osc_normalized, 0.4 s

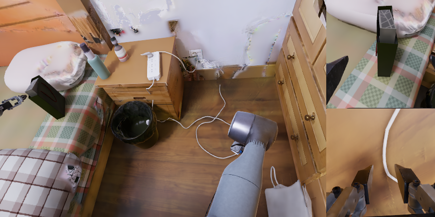R 462 -497 60, 11 -12 -99, 74 67 0, 30. L 645 463 727, 83 17 -53, 20 -98 0, 101. Camera 75 -248 1186, 58 14 -81, -13 -96 -26

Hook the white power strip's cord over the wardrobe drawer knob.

[-0.001, -0.013, -0.049, -0.005, -0.008, 0.030, 0.40, 0.000, 0.000, 0.000, 0.000, 0.000, 0.000, -0.99]
